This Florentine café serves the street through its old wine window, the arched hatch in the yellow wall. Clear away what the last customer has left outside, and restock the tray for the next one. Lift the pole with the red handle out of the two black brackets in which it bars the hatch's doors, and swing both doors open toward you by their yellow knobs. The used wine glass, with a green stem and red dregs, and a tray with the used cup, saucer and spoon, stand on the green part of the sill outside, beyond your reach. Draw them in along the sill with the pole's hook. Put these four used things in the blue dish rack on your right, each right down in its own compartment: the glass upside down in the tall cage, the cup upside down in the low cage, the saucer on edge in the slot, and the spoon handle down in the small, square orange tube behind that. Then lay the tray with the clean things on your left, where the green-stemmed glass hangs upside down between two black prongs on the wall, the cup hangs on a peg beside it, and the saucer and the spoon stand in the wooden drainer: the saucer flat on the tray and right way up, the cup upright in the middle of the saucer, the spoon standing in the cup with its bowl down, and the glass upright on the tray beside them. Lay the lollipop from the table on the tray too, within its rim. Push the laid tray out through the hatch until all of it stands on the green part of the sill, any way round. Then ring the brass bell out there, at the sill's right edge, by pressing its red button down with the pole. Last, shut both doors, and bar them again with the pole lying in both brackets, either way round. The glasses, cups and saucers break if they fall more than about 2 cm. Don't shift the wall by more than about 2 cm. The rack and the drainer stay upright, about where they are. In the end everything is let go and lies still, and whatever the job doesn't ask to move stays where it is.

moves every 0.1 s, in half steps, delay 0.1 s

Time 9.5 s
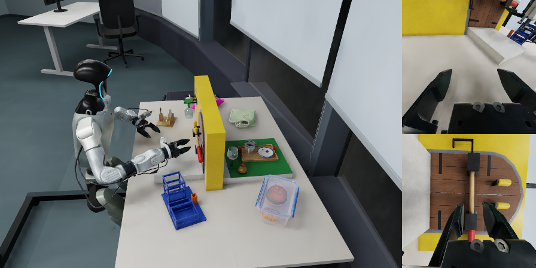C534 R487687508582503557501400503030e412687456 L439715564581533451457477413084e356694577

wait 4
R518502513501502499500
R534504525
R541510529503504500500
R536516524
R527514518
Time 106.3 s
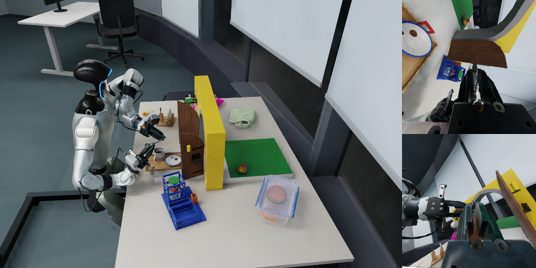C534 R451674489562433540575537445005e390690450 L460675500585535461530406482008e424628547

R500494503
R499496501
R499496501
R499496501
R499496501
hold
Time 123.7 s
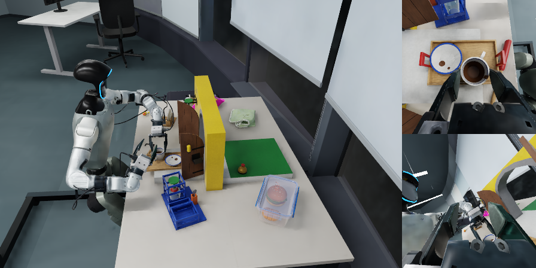C534 R447670487534446577587549496049e387684445 L450707516506577436400500491050e424668581

L500502500503500500460
L500502500503500500460
hold
hold
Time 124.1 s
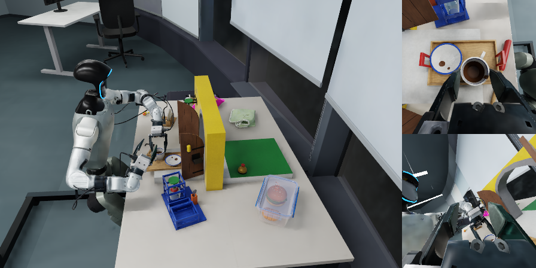C534 R447670487534446577587549496049e387684445 L450707515506577437400500491050e424668581

hold
hold
L501472501
L501444501497500500490
L499424493480500503490
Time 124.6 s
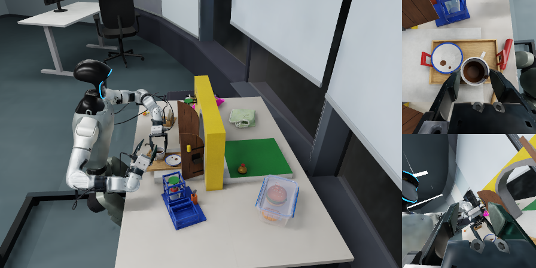C534 R447670487534446577587549496049e387684445 L451704516508579439401502490050e424667582

L494422483465500505490
L496432476453500505490
L496440473449500503490
L497444472446500503490
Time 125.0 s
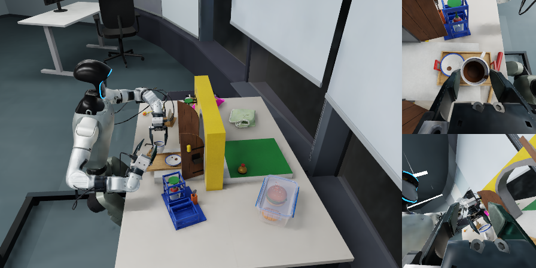C534 R447670487534446577587549496049e387684445 L451695514506565424401496488050e422667584

L500444475446500503490
L501442476446500503490
L501442479448500502490
L500442477446500500490
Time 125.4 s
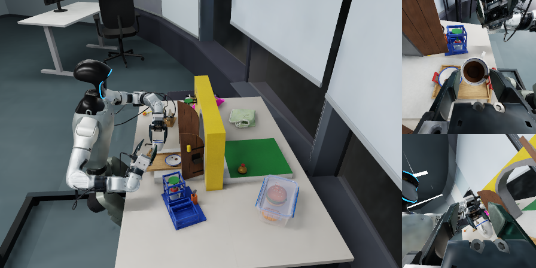C534 R447670487534446577587549496049e387684445 L451689511506541409401489489050e417674586

L501442479446498500490
L500442480445498502490
L500440483446498503490
L500442483446500503490
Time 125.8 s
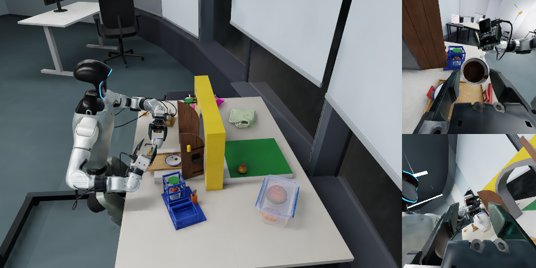C534 R447670487534446577587549496049e387684445 L451682507507513401402483490050e414682584

L501442484448500502490e486548472
L500444486448498502490e483550466
L501446490449496500490
L501448493450496499490
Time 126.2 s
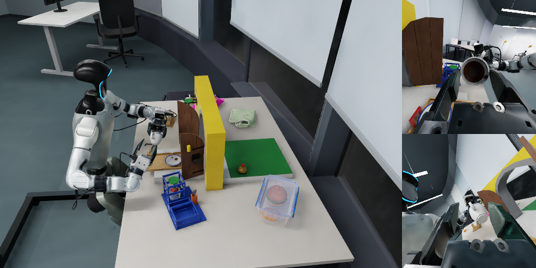C534 R447670487534446577587549496049e387684445 L451674504509484402403477495050e412690579

L499450490449498500490
L499450490449498500490
L499452490451498502490
L497454492451498502490
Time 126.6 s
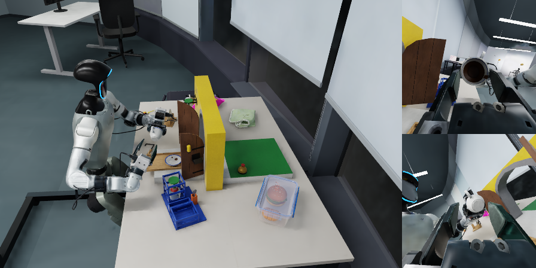C534 R447670487534446577587549496049e387684445 L452667501512457410403474500050e409696571

L497456492451498502490
L494468497466498500490
L493482499484500499490
L490492501
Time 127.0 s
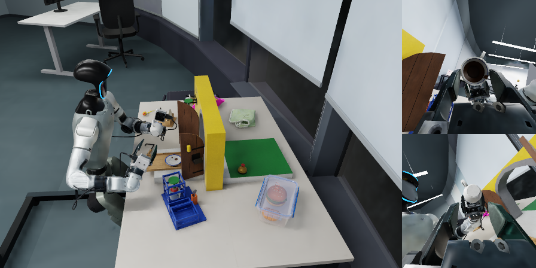C534 R447670487534446577587549496049e387684445 L453662501515441421404472502050e408699564

L490494499
L490494499
L489492497
L490492499
L492494500
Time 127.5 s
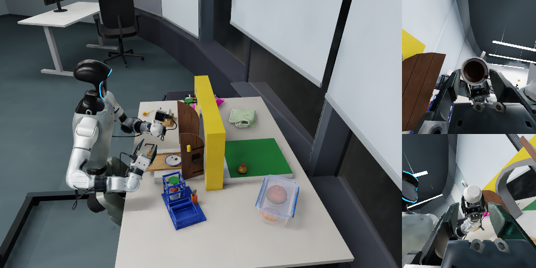C534 R447670487534446577587549496049e387684445 L453662500514441421404473503050e408699564

L496494501
L497496500
L499498501
L500500500
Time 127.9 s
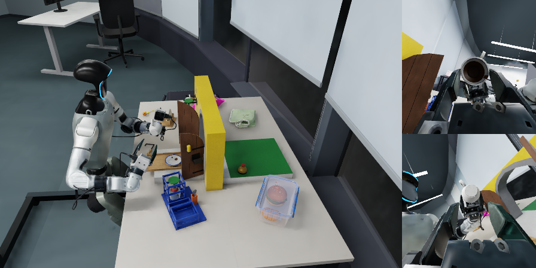C534 R447670487534446577587549496049e387684445 L452661500514440421404473504050e408699564

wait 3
R506486508497496500500
R513470518497492500500
R514466525497492500500
R513470524
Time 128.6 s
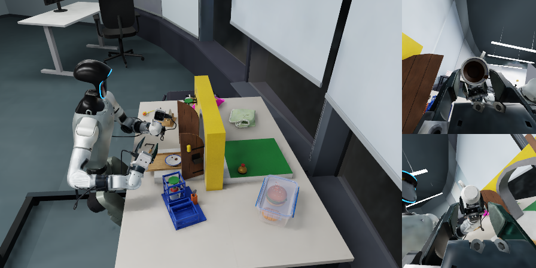C534 R449667489531447579588548497049e389683445 L452661501513440421404473504050e408699564

R510478524
R510480524e511516511
R506486517500498500460e507516510
R503494508500498500460
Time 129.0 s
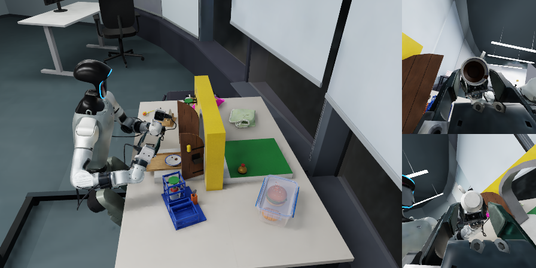C534 R451663493532446578587549498036e391684445 L452661501514440421404473504050e408699564

R500498503497498500464
R500500503497498500470
R500500503499498499470
R500500503499498499470
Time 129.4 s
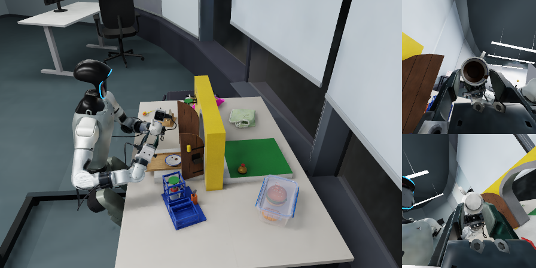C534 R451663493531447579587549498030e391685446 L452661501514439422404473504050e408699564

hold
hold
hold
hold
L499500499500500500517
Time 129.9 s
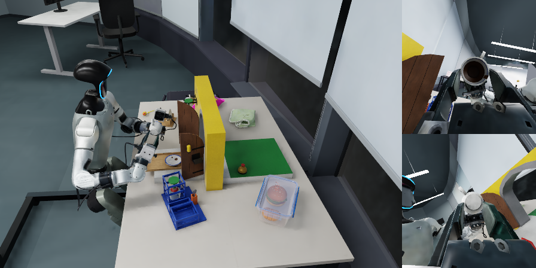C534 R451663493531447579588548498030e392685446 L452661501514439422404473503050e408699564

L499502499500500500517
L499500499500500500514
R500494497
R500494497
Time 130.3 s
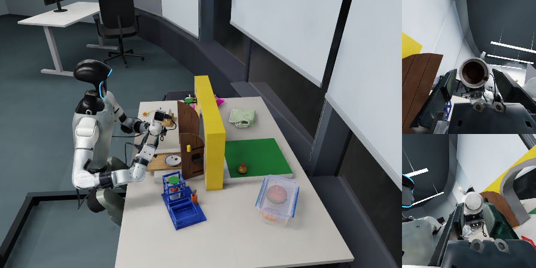C534 R451664494530448580587548498030e392685446 L452661500513439422404473505065e408699564

R500496497
R500496497
R500498497
hold
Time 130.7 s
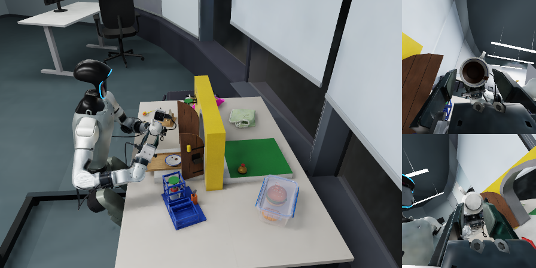C534 R451663494530448580588548498030e392685446 L452661500514439422404473504065e407699564

hold
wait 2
R501494493 L497516520
R503490486 L493530538
R505490477497502503490 L492538554500494503460
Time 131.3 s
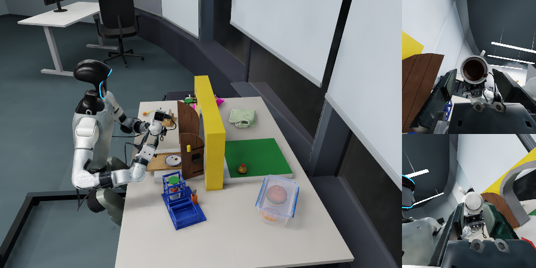C534 R451662493530447579588548498030e391684446 L451664503514440421404473503065e405700566

R510494473494502506490 L492536559500490506460
R517510460480508511490 L493528561503478511472
R524526450469510514490e496472484 L496520561506468517491
R529534442463514517490e498468484 L498516559507462518500
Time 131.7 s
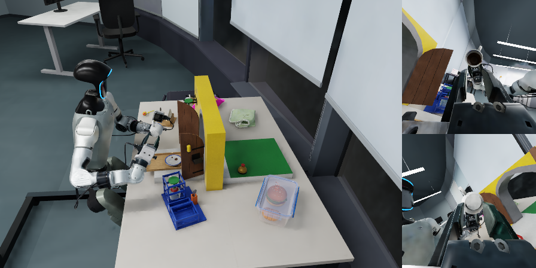C534 R453663487536457583585552491030e391679443 L451672514529444422407465490025e396701573

R531536440461514517490 L499514558507460518500
R531534440458516520490 L501516559510460518500
R531530440461518520490 L499516561510460518500
R531526440461518520490 L499518561511460520500
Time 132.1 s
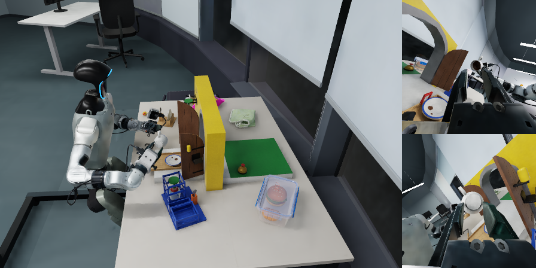C534 R458669477546481587577557472030e392672440 L451676525554454429418454467024e383701578

R533524440461520520490 L499520561510460518500
R533522440461520520490 L499522561511460520500
R533520443462522519490 L499522561511460520500
R533520443461522517490 L499522561511460520500
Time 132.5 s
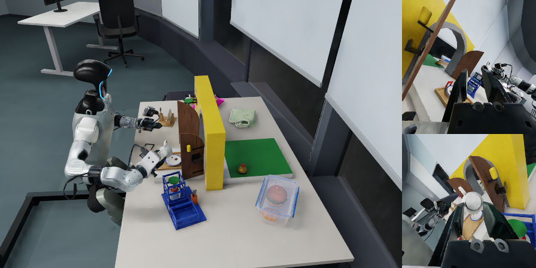C534 R463673468555507583567556451030e393663438 L451681536575467443435447445024e372698580

R533518443461522517490 L499522561513460518500e448488493
R533520440461522517490 L498524562514460520500e450488491
R532524439461524517490 L498528562513460521500
R531528438459526519490 L496528561514460523500
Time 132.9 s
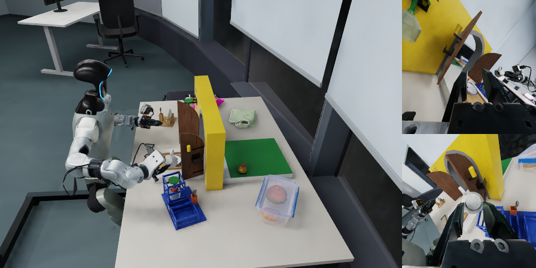C534 R468675460562529573556549433030e396657438 L451685547590481462458444429024e364696580

R528530435458528517490 L496530561514460523500
R526530433459528519490 L496528561514460523500
R523534430459528519490 L495530562513460524500
R522538429461528520490 L495530562513460524500
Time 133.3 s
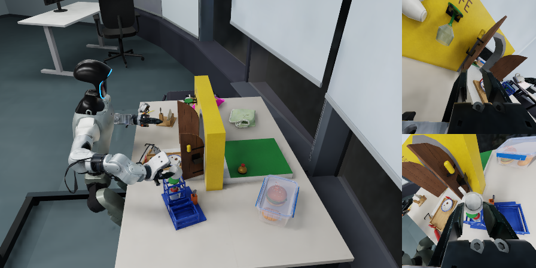C534 R473679452566549557543537418030e400653439 L450690558599496484485445418024e359694578

R516546426459530522490 L492532562513460524500
R515548428458528523490 L492532562513458524500
R512552431459528524490 L492534562513458524500
R511554435458526526490 L492534562513460527500e509502506
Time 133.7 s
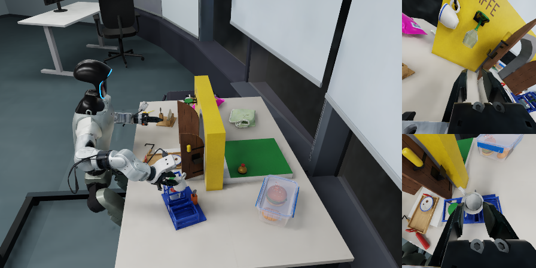C534 R477685444566566535529521407030e405653441 L450695569599510509513450414024e359695577

R509556436458526526490 L492534562513460527500e514502508
R507568448463520523490 L491532564513460527500
R504580456469516517490 L489536562512460525500
R500554469480512509490 L489536562513460527500
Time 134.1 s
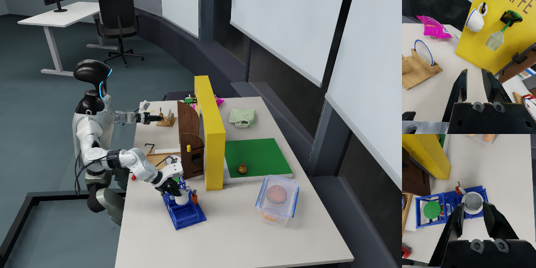C534 R479696438559579515518505402030e410656443 L449699579592521533539459418024e362696578

R501520476489508503490 L488538567513458527500
R503496483493504499490 L491528547510472521500
R504494487 L489528543509474520500
R501496487 L490524541510476518500
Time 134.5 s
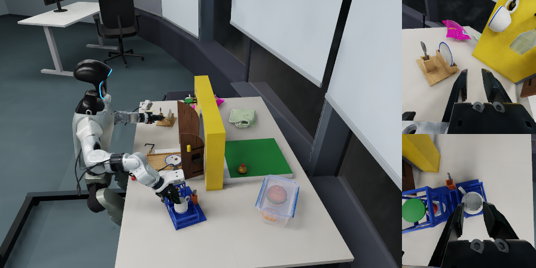C534 R479699437558580511516502401030e411658443 L448702588581529551558468425024e366699577

R501496487 L490526541509474520500
R501496490 L490520530506484514500
R501496493 L492520526506486511500
R501496496 L492518523506486511500
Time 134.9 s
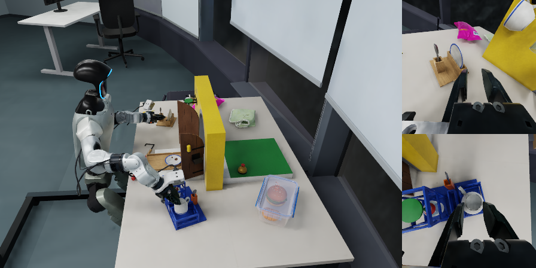C534 R479699435558581510516501401030e411658443 L447705593573532560568475431024e370700577

L495518523506486511500e514500508
L495514523506488511500e513498510
L495514520506488511500
L493516518503488511500
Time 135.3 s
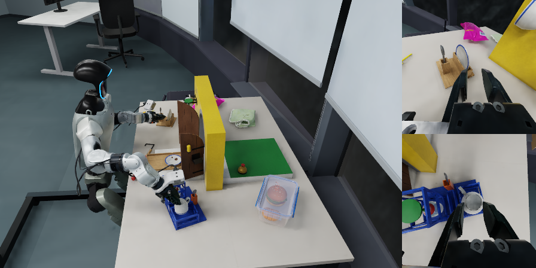C534 R479699435559580509515500401030e411658443 L447706596567534567574479436024e372700578

L493516518504490510500
L494512514503494508500
L496510507503496506500
L496506504
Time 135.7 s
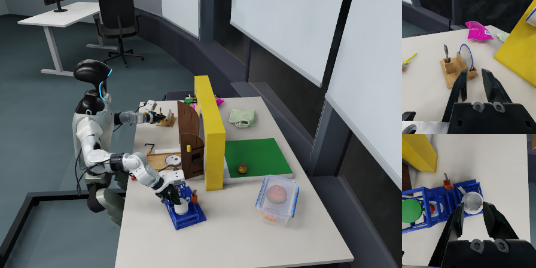C534 R479699435559580509515500401030e411658443 L447707598563535569577482439024e373700578

L496506504
L497504503
L497506503
L497504503
hold
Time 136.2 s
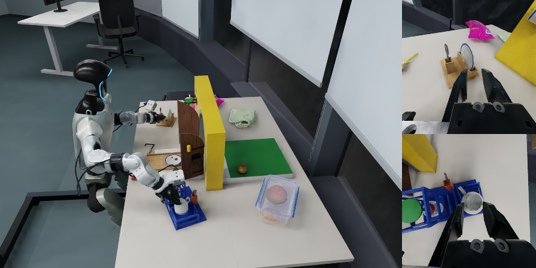C534 R479699435559580509515500401030e411658443 L446708598562536570578483440024e373701578

hold
hold
R504516499500506506490
R510532496500510511490
R506546497500510511490
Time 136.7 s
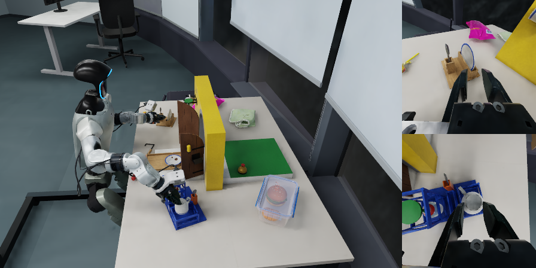C534 R481700435558581508513500401030e412659444 L446708598562535570578484439024e373700578

R496550496499506510490
R494540497
R500532503
R501526504
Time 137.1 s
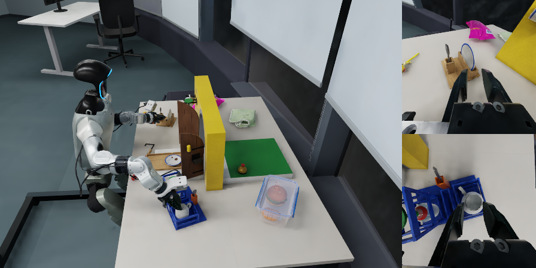C534 R480706434555583506511500401030e415661445 L446708599562535570578484439024e373700578

R500522503
R501520504
R499522504
R499524504
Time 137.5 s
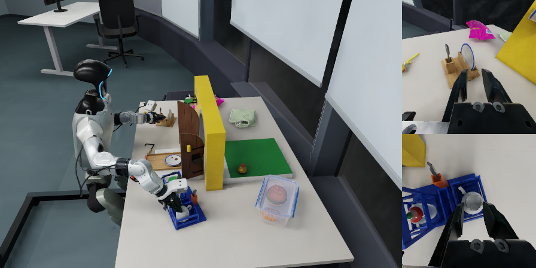C534 R480709434555583506511500401030e415662445 L446708599562535570578484439024e373700578

R499518504
R501512507501498501514
R500508506501498501506
R499510504
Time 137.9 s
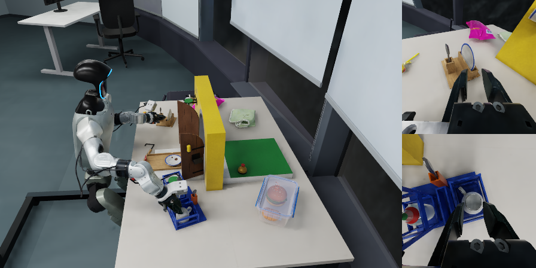C534 R480710434556583506510500401038e415663445 L446708599562535570578484439024e373700578

R499508507
R497508506
R497508506
R497506503
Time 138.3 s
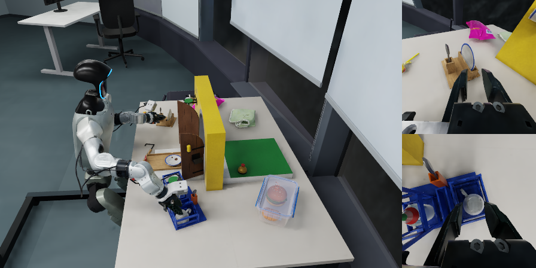C534 R480711434556583507511500401035e415663445 L446708599562535570578484439024e373700578

R499504501
hold
hold
hold
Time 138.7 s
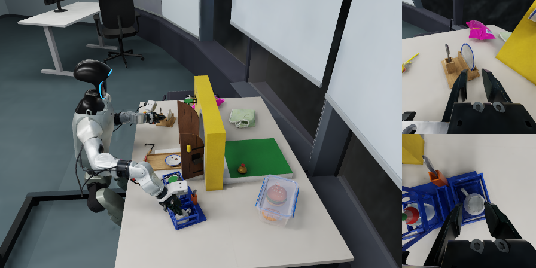C534 R480711435555583507511500401035e414663445 L446708599562535570578484439024e373700578

hold
R493486499
R484472499
R470444499
R466418500
R475418520497488494477
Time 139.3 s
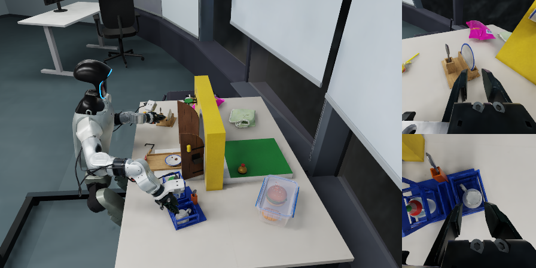C534 R475704432554584505511499401035e411660443 L446708599562535570578484439024e373700578

R488432541493474496477
R498454557489462494487
R502464558484458496500
R505472558483456494500
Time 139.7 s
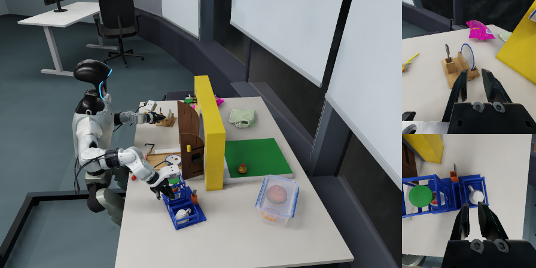C534 R473695440554583511529493405013e407654441 L446708599562535570578484439024e373700578

R503476554480456495500
R499478552479456493500
R498480554479456493500
R496482555480456495500
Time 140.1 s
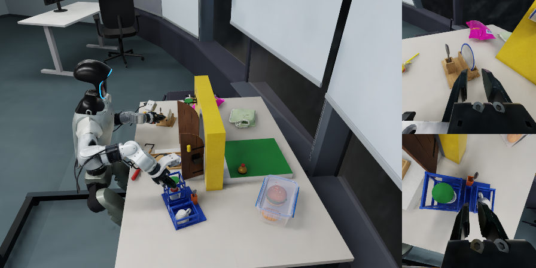C534 R473693450552584516553483417013e407652441 L446708599562535570578484439024e373700578

R496482555480456495500
R492486554479456493500
R491490552479456493500
R489494551480456492500
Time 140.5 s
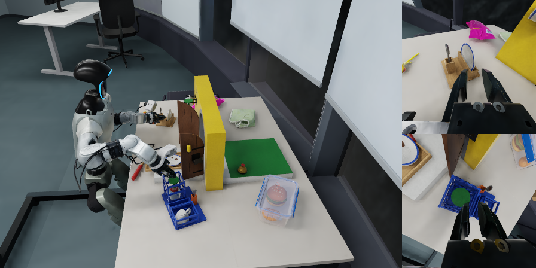C534 R471692460549585520572474436013e407651441 L446708599562535570578484439024e373700578

R489496551482456493500
R488498552482456493500
R489500551480458492500
R489504557482456490500
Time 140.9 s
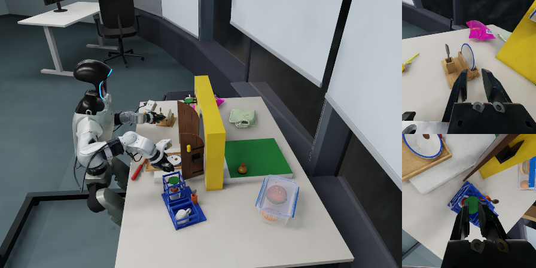C534 R469692469546586523585466460013e407651442 L446708599562535570578484439024e373700578

R489508557483456492500
R489510557483454492500
R489512554483454492500
R488514552482454490500
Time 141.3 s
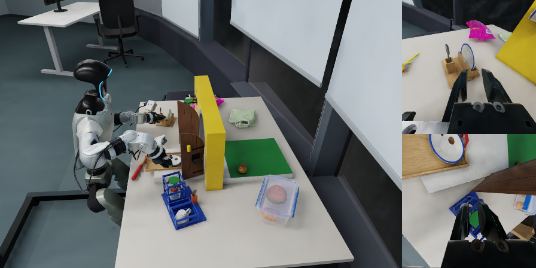C534 R466694478542587527591460488013e409653442 L446708599562535570578484439024e373700578

R488514552483456489500
R486516554484456490500
R486518554484456490500
R485518552484454490500
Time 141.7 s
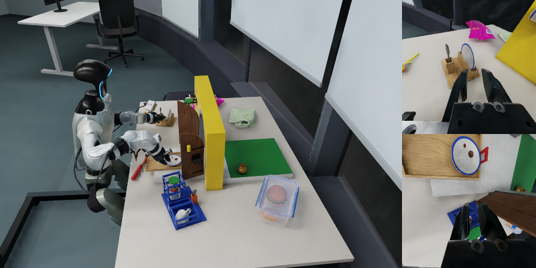C534 R464697488539587529588456515013e412655444 L446708599562535570578484439024e373700578

R485520550483454489500
R490512533489470492500
R492512528490472493500
R492510526491474492500
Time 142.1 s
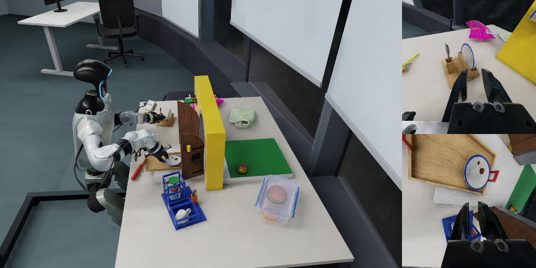C534 R461701494536588530581455536013e415657445 L446708599562535570578484439024e373700578

R489512531491472492500
R495506520494482494500
R496504518496484496500
R496502516496484496500
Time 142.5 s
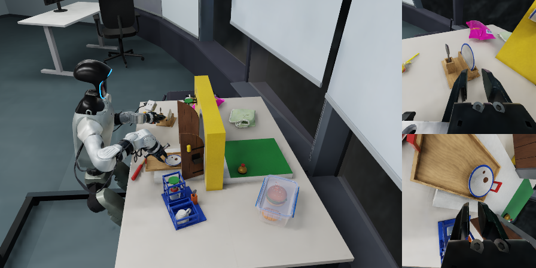C534 R460703497534589531575454548013e417659446 L446708599562535570578484439024e373700578

R496504518496484496500
R496504518496484496500
R496504518496484496500
R496504516496486496500
